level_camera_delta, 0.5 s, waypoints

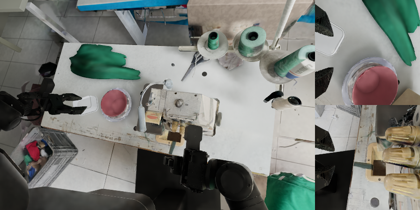R -135 732 -65, -43 90 2, 89 42 -16, 29. L -589 761 200, 41 89 20, 64 -13 -76, 61. Camera 858, -26 94 21, 97 26 0

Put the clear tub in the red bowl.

R500500500500500500501 L457513504508536506525
